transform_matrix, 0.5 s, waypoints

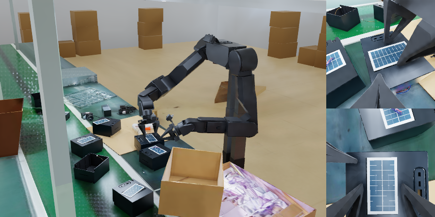R 474 75 93, -1 41 -91, 100 6 2, 59. L 422 120 86, 87 -24 -44, -27 -96 0, 0. Camera 971 1695 867, -31 -89 -34, -94 33 0
right matrix: -0.058 0.998 -0.007 0.474 0.911 0.056 0.409 0.075 0.409 0.018 -0.913 0.093; gripper: 0.059
left matrix: 0.421 -0.269 0.866 0.422 -0.121 -0.963 -0.240 0.120 0.899 -0.004 -0.438 0.086; gripper: 0.000

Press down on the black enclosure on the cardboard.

right matrix: 0.092 0.994 0.061 0.486 0.891 -0.110 0.441 0.053 0.445 0.014 -0.896 0.118; gripper: 0.060
left matrix: 0.435 -0.266 0.860 0.416 -0.123 -0.964 -0.237 0.127 0.892 -0.003 -0.452 0.111; gripper: 0.026
